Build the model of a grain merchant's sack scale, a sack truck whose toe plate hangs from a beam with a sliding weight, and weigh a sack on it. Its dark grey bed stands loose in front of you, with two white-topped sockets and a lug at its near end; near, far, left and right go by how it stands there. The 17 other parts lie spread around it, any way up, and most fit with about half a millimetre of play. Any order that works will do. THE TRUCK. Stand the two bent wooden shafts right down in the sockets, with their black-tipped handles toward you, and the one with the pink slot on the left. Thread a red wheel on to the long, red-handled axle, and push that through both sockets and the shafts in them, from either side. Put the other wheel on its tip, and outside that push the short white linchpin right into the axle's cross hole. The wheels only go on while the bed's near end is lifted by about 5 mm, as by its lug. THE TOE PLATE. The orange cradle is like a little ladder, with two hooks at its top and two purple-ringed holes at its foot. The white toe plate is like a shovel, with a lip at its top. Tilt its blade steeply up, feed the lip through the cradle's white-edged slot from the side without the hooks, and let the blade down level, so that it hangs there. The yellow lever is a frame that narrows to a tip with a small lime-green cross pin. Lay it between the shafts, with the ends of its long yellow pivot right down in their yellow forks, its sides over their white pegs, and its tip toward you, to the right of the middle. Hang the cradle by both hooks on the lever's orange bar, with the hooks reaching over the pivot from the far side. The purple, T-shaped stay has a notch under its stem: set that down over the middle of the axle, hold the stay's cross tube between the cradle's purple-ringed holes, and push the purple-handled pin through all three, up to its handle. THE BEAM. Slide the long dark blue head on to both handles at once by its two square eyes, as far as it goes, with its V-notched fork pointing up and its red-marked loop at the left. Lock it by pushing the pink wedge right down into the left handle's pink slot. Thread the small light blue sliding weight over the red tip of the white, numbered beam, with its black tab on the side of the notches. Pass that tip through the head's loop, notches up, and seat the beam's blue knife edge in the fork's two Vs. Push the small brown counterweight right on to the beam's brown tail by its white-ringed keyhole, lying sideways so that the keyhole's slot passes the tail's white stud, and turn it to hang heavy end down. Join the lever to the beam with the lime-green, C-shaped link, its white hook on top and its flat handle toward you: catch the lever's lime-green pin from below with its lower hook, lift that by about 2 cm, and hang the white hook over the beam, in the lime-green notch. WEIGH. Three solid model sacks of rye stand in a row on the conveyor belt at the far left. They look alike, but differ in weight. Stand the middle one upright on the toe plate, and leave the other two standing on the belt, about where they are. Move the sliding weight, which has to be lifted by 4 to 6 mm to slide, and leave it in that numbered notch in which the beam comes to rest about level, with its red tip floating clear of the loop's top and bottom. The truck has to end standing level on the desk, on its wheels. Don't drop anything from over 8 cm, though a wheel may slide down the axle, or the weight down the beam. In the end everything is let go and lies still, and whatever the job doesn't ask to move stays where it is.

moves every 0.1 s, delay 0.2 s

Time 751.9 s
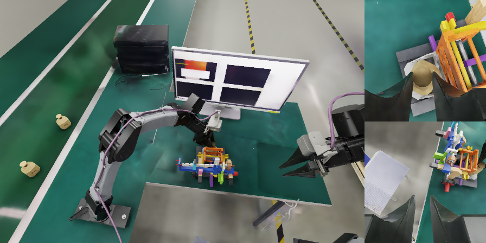C553 R571639309418557494486490598020 L532695363578554468464497407025

L500493505
L501495504
L501496504
L501497504
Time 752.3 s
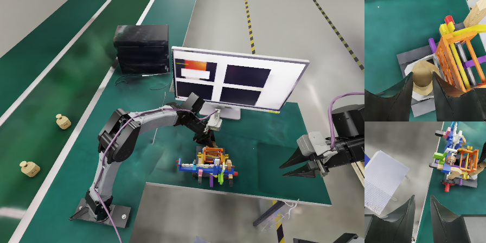C553 R571639309418557494486490598020 L532694363579553468463498407025

L500497504
L501497503
L501497503
L501497503
L501497502
L501498502
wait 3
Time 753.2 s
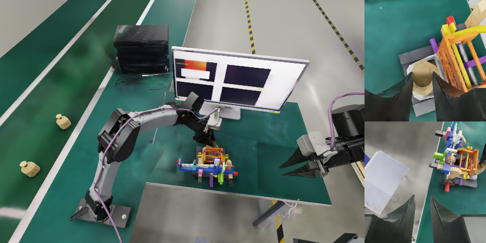C553 R571639309418557494486490598020 L533693364579552469464499407025

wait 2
L499502498501499501490
L498503495
L497506494501499502490
L495512492499498504490
L494519493498498505490
L494523494497498506490
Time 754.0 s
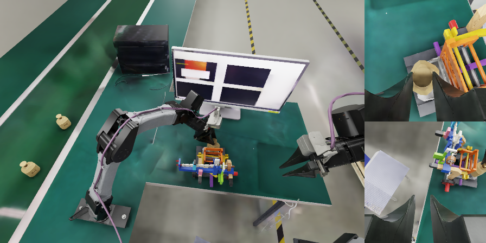C553 R571639309418557494486490598020 L533691364581551470464503407025

L495520494497498505490
L496519494497499505490
L495519493497499505490
L495519493497499505490
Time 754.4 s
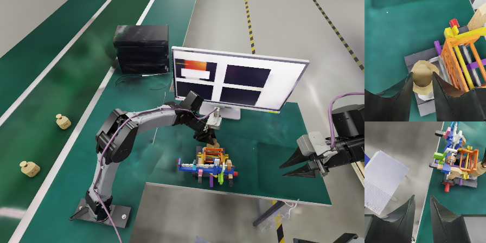C553 R571639309418557494486490598020 L533691365581551471464504407025

L495519493497499505490
L495519493497499505490
L496516494497499505490
L498510496498499503490
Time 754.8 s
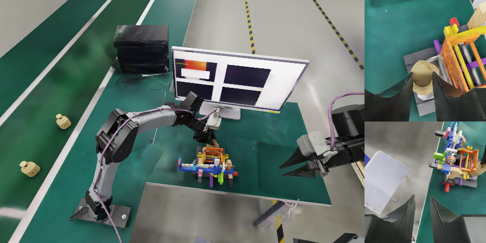C553 R571639309418557494486490598020 L532693364580552471465502407025

L500507497
L499506497
L500503499
L500502499
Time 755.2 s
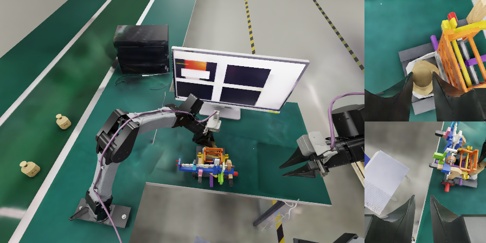C553 R571639309418557494486490598020 L532695363579554471465501406025

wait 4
L500501500500500500514
L500501500500500500512
L500501500500500500510
L499502499
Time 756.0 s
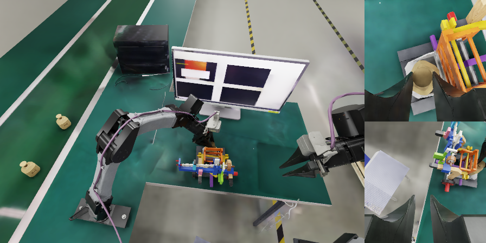C553 R571639309418557494486490598020 L532695363579554471465500406031

L499502500
L499502500
L492498502
L486494504
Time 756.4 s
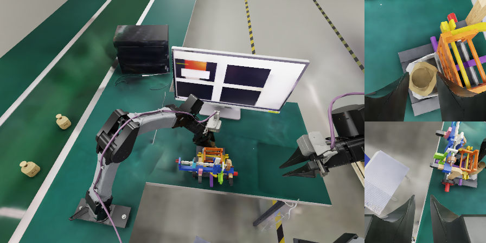C553 R571639309418557494486490598020 L532695363579553471465501406036

L485491506
L485488508
L486488509503500498500
L488488508503500498500
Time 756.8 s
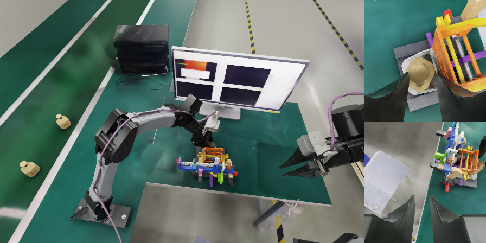C553 R571639309418557494486490598020 L529695363578555470465497406036

L489489507503500498500
L489490507
L488492507
L488492507
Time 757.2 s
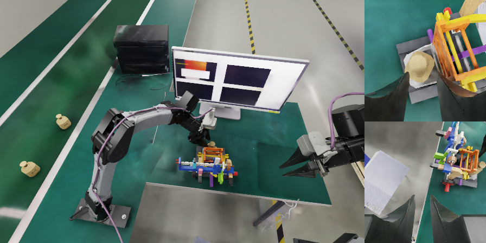C553 R571639309418557494486490598020 L526692364579554470465498406036

L491493506
L494494505
L496495504
L496496504
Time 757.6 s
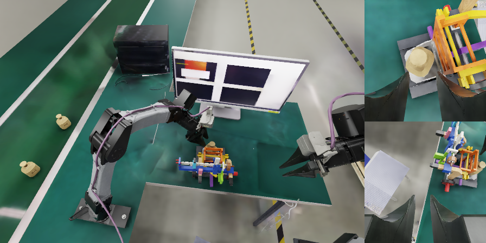C553 R571639309418557494486490598020 L524691365579554470465499406036

L496496504
L496495504
L496496503
L497497502
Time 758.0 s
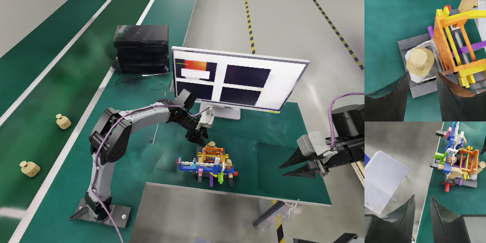C553 R571639309418557494486490598020 L524691365579554470465499406036

hold
hold
L499502500
L500502500
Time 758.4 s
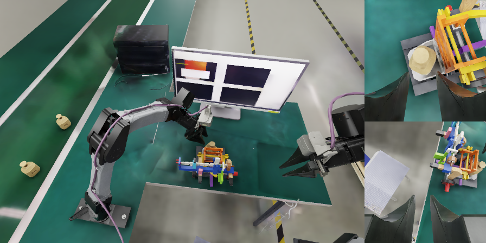C553 R571639309418557494486490598020 L523690366579554471465501406036

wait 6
L490495503
L479488506
L476469500503501499500
L480449493507503496500
L491435478511505494500
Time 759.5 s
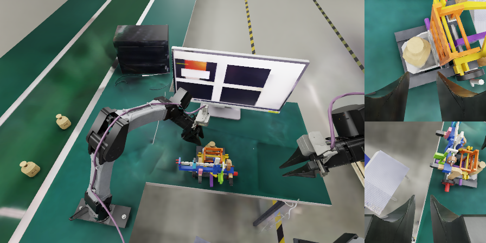C553 R571639309418557494486490598020 L516690365577556469467493406036

L499432470512506493500
L500438462510506494500
L499446457508506497500
L492454456507505498500
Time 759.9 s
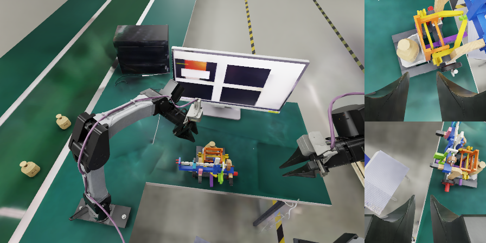C553 R571639309418557494486490598020 L512673358578555470464501407036

L487459456507503499500
L484469460507502499500
L482480462505502500500
L482489467503501502500
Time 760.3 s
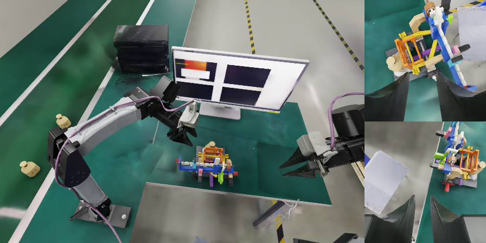C553 R571639309418557494486490598020 L507654341579553469457512410036

L480495468502501503500
L478497468503501502500
L477498469504501501500
L477501471504501501500
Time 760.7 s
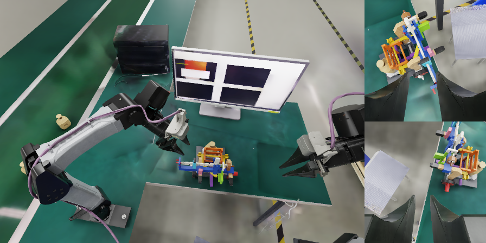C553 R571639309418557494486490598020 L500650329578554468454515412036

L479504475503501502500
L482507479502501502500
L486507484502501502500
L491507490502501502500
